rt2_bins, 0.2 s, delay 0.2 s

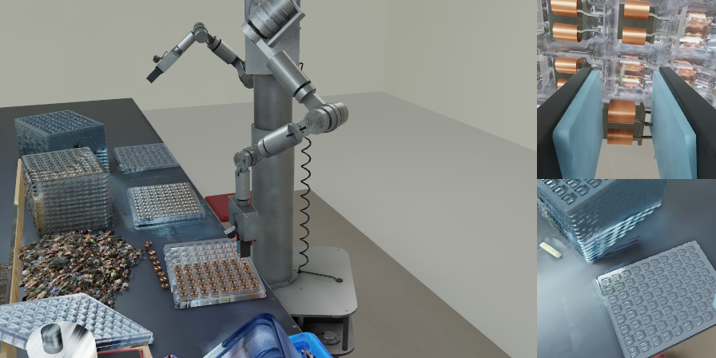R 528 -414 404, 72 -3 -69, -1 -100 3, 82. L 82 493 59, 0 2 -100, 38 -92 -1, 20. Base. Camera -63 2133 885, 4 -94 -34, -100 -4 0

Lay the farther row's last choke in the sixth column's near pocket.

0 128 128 128 128 128 128 0 128 128 128 128 128 128 205 128 128 128
